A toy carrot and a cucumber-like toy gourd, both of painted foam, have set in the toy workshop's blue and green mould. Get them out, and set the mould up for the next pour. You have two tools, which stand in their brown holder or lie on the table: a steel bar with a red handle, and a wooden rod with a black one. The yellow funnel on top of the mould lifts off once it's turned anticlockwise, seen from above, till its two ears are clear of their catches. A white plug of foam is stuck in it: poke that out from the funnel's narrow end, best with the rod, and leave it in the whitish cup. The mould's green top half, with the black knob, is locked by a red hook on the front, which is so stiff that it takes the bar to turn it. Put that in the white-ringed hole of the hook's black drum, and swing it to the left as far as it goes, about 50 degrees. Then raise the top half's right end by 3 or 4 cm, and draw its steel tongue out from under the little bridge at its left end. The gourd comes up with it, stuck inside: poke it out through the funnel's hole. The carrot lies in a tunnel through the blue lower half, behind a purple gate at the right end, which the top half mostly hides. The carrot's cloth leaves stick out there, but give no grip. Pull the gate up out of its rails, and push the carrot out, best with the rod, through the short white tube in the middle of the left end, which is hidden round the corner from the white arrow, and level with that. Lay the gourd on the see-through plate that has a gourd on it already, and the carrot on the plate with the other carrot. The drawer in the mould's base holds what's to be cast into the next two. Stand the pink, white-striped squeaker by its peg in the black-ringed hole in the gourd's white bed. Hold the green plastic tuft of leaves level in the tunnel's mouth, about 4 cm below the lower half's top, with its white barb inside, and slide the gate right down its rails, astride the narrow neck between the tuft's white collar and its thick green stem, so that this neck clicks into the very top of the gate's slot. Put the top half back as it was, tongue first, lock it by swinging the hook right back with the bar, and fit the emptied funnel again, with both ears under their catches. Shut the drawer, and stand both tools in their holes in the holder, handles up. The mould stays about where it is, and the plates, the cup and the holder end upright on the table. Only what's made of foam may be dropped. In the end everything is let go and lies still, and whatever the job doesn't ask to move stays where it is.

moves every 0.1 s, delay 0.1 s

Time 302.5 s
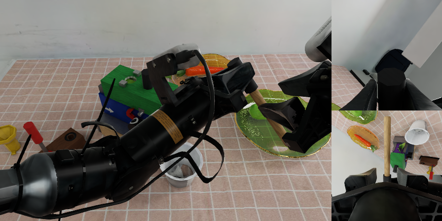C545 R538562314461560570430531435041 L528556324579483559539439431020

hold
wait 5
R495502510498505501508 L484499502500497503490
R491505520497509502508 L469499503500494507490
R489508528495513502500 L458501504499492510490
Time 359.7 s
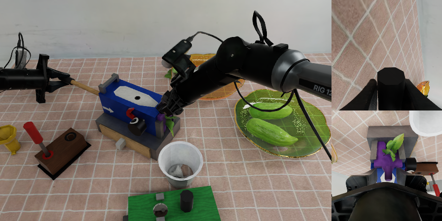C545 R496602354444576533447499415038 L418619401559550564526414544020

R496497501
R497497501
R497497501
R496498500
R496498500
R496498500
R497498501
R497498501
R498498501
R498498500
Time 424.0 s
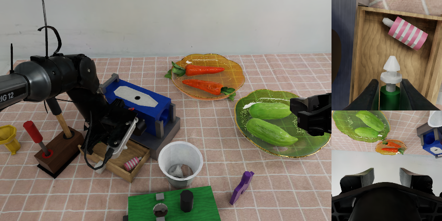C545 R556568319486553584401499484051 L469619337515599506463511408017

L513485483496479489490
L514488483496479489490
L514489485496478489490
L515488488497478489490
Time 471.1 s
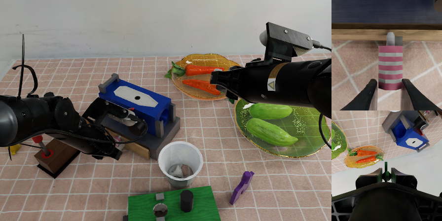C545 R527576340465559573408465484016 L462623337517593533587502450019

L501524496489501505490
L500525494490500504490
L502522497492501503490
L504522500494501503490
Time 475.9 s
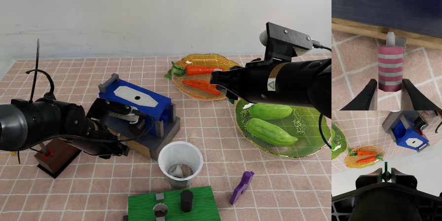C545 R527576340465559573408465484016 L463624337513592536594500467019

L491533466484502506490
L491533466485502506490
L491532466485502506490
L491532466485502506490
L491533466485502506490
L491533466485502506490
L491533466485502506490
L491533466485502506490
L500500500500500500490
hold
L498505495
L498506494
L498501493
L497496492
L496493487495501502490
L496491484494501502490
L496491483493501503490
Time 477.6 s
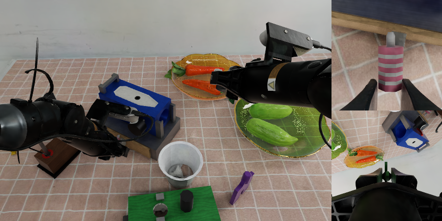C545 R527576340465559573408465484016 L462624334512594533594500467019

L497491485494502503490
L497491488496501503490
L498491493
L499490495499501501490
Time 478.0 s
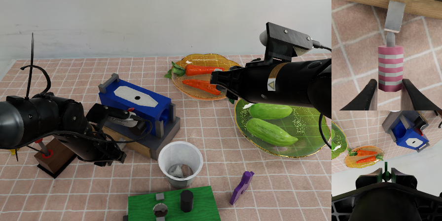C545 R527576340465559573408465484016 L461624329509597524594499467019

L500490494499502501490
L499491492498502502490
L499491492498502502490
L500491494
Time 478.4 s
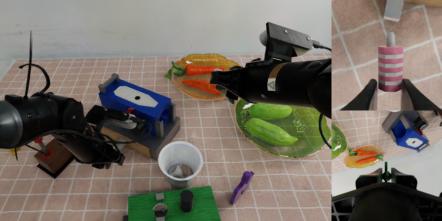C545 R527576340465559573408465484016 L460624327508598520594499467019

L500491498
L501491500
L501491501
L501491501
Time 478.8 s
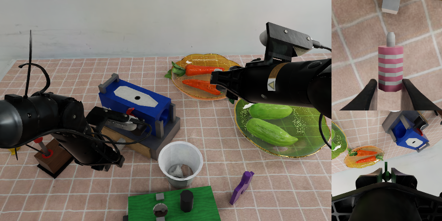C545 R527576340465559573408465484016 L460624326507598518594499467019

L501491501
L501491501
L501491501
L500493501
L500496500
hold
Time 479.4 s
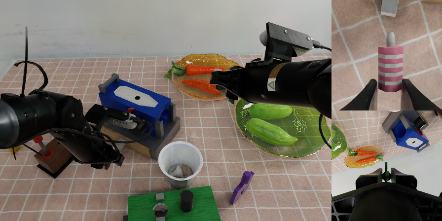C545 R527576340465559573408465484016 L460622326507598520594500465019

hold
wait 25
L500507501
L500515501
L501519502
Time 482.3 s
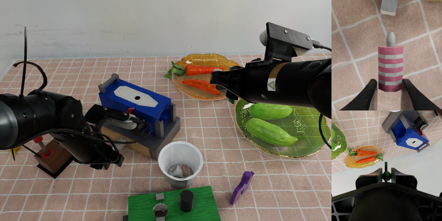C545 R527576340465559573408465484016 L460623325507598520594500465019

L501521503
L502518504
L502512504
L502510504
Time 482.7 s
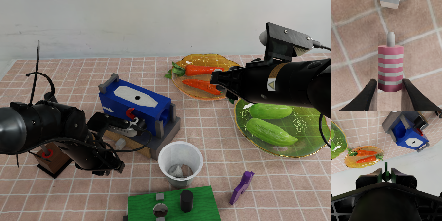C545 R527576340465559573408465484016 L460628325506598519594501465019

L502510504
L501511503
L501512503
L502512503
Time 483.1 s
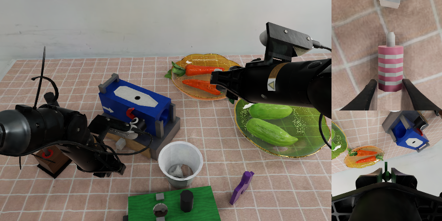C545 R527576340465559573408465484016 L460630325506598519594501465019

L502510503
L502508503
L502505503
L502505502
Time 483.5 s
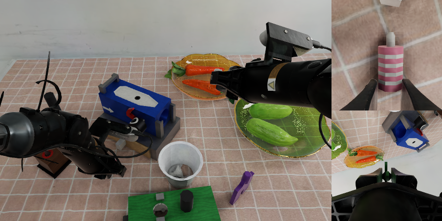C545 R527576340465559573408465484016 L460632325506598520594501465019

L502505502
L502505502
L502505502
L502505502
L502505502
L501504501
L501504500
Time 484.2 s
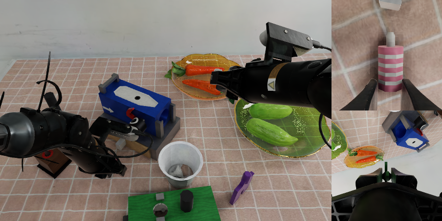C545 R527576340465559573408465484016 L460632326507598521594501465019

L500504500
L500504499
L500504499
L500504499
L500504499
L500504499
L500504499
L500504499
L500504499499499500514
L500504499499499500514
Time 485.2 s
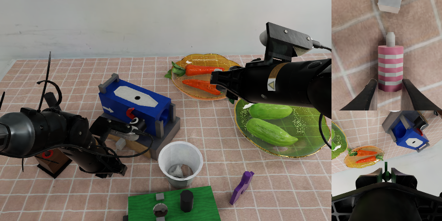C545 R527576340465559573408465484016 L460632326507597521594501465021

L499503498499500500510
L500498499
L500498499
L500498499
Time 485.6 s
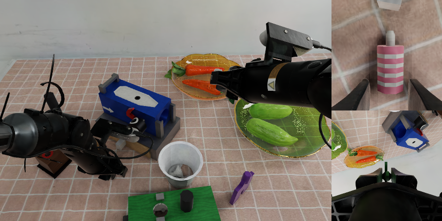C545 R527576340465559573408465484016 L460634326507598520594501465032

L501496501506500498500
L501494504511500496500
L502494506515500494500
L503494508516501493500
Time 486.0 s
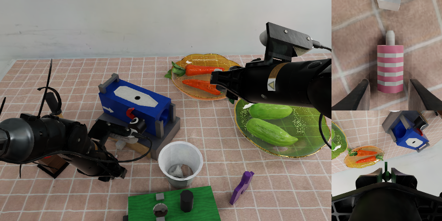C545 R527576340465559573408465484016 L460634326509596526594501465032

L503496509517501493500
L502498509517500494500
L500498506512499496500
L498498503506499498500
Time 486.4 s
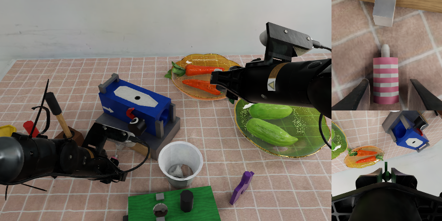C545 R527576340465559573408465484016 L462633329517589543593500464032

L498498499
L499499498
L499499499
L498498498
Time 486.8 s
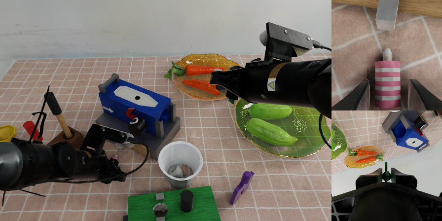C545 R527576340465559573408465484016 L462633330517587546593500464032

L498498498
L499499498
L499499498
L498498498
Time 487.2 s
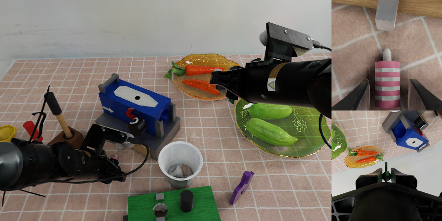C545 R527576340465559573408465484016 L462633330518587546593500464032

L498499498
L498499498
L499498498
L499498498
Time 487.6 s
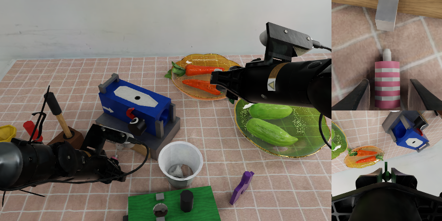C545 R527576340465559573408465484016 L462633330518587546593500464032

L499499498
L498499498500500500467
L498499498500500500467
L499499498499500500481
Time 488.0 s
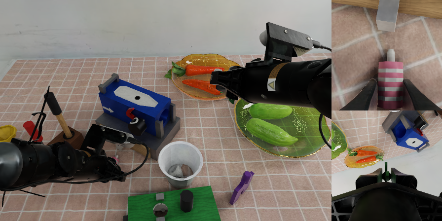C545 R527576340465559573408465484016 L462633330517587547593500464019

L499498498499500500481
L499499498499500500481
L499499498
L499499498
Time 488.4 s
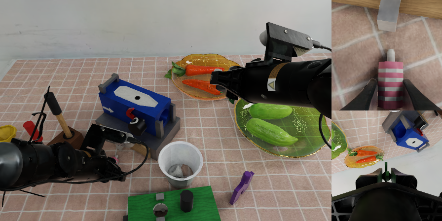C545 R527576340465559573408465484016 L462633330517587547594500465019

L499498498
L499498498
L499499498
L499499498
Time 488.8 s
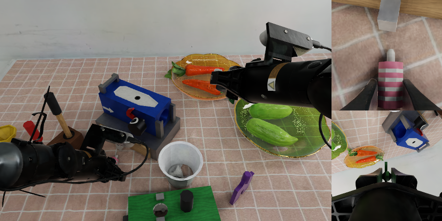C545 R527576340465559573408465484016 L462633330517587547594500465019

L499499498
L499499498
L499498498
L499499498
L498486495
L498474493
L497463492
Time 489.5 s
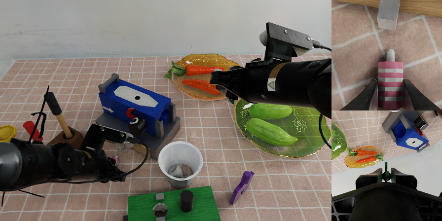C545 R527576340465559573408465484016 L462633329517587546594500465019

L497456495501499499490
L499460502500493494490
L500466507498487491490
L501472510497483488490
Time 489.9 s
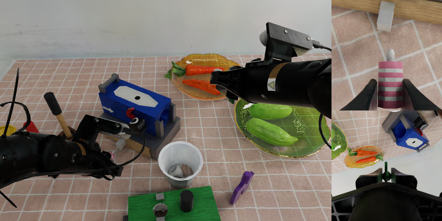C545 R527576340465559573408465484016 L462623327518588544594497467019

L501475512496480486490
L502476512496480485490
L503476512496480485490
L503477511495480485490
